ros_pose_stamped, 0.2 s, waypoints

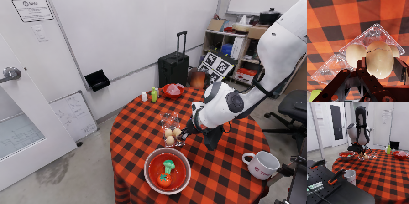R 614 57 90, 49 7 -87, -13 99 0, 43. Camera 366 445 674, 59 -51 -63, -69 -73 -5
pose: {position: {x: 0.6142, y: 0.0573, z: 0.0903}, orientation: {x: -0.064, y: 0.964, z: 0.019, w: 0.257}}
gripper: {position: 0.0433}

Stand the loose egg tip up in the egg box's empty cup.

pose: {position: {x: 0.6190, y: 0.0581, z: 0.0744}, orientation: {x: -0.065, y: 0.965, z: 0.018, w: 0.254}}
gripper: {position: 0.0034}
